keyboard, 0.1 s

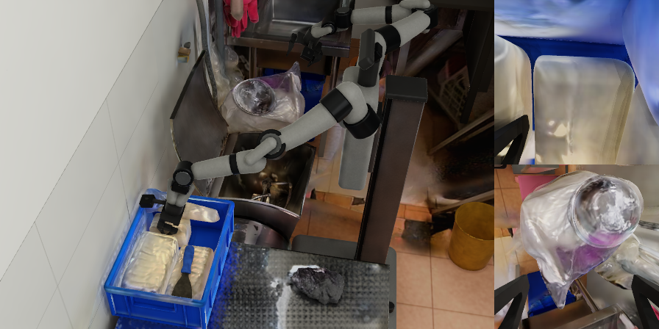R 198 1330 2007, -41 91 6, -89 -42 16, 89. L -261 1548 1354, -26 96 11, 17 -7 98, 85. Base. Camera 1627, 0 69 73, 100 0 0

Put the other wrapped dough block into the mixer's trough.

L> d1 f1 x42
